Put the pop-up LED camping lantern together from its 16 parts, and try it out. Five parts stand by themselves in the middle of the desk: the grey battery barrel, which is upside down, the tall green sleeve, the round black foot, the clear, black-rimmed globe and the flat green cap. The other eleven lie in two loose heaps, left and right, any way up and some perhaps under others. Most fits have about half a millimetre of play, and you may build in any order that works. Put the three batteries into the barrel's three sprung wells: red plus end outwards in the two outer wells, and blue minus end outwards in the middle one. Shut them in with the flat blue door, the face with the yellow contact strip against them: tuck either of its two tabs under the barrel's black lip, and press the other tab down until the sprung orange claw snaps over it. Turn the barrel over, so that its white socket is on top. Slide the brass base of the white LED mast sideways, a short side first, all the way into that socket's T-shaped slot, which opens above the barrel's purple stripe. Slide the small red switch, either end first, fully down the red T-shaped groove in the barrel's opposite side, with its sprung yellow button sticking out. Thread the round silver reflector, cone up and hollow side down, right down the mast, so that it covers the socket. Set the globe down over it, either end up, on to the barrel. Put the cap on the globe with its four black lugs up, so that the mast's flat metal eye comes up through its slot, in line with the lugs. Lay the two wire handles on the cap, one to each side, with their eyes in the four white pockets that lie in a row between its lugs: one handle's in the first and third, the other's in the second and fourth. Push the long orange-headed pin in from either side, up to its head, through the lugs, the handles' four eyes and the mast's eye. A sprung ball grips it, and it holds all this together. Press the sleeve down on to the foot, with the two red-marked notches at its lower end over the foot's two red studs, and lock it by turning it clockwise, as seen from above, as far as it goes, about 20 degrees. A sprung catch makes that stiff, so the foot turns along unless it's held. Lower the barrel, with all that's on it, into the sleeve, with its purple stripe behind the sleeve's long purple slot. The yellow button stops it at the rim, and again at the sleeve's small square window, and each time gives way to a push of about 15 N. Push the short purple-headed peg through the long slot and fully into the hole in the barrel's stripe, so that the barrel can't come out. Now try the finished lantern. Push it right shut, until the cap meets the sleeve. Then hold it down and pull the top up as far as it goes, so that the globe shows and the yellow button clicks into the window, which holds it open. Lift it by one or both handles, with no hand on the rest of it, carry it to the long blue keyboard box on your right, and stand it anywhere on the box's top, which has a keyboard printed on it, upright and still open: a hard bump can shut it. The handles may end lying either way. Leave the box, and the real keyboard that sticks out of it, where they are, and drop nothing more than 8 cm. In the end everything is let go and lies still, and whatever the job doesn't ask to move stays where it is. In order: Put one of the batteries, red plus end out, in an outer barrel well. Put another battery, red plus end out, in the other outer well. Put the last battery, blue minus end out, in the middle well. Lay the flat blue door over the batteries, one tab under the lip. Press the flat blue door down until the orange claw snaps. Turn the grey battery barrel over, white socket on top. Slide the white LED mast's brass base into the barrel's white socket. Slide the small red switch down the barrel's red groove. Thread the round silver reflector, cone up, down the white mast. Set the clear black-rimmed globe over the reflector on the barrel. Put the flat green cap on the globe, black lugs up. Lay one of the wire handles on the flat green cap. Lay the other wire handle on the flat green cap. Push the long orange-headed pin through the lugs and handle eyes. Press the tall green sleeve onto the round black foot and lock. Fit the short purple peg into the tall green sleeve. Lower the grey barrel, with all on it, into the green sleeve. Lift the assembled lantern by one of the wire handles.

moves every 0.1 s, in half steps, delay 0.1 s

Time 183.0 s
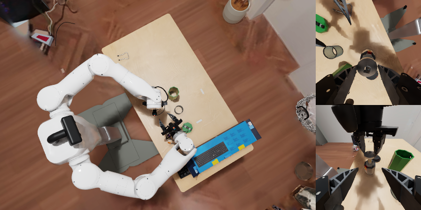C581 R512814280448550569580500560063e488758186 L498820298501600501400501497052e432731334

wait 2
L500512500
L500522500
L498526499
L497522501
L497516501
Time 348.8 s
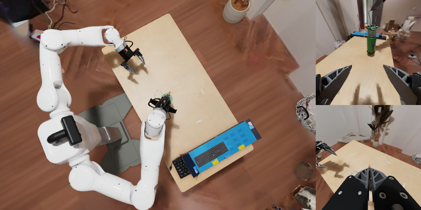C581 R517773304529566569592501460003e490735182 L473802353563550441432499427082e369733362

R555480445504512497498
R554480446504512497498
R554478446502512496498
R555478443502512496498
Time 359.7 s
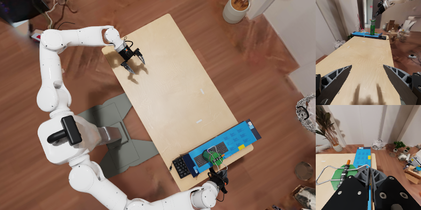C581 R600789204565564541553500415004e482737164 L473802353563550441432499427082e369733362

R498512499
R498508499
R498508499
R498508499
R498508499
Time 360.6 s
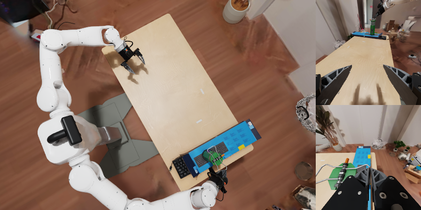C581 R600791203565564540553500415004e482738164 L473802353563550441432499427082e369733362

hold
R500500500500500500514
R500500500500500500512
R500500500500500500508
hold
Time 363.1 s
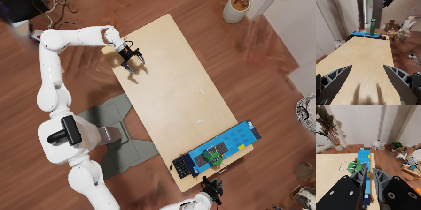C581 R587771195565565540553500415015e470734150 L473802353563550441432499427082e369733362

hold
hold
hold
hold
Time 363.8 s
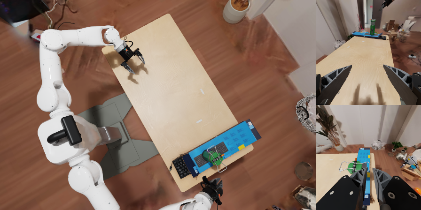C581 R587771195565565540553500415015e470734150 L473802353563550441432499427082e369733362

done
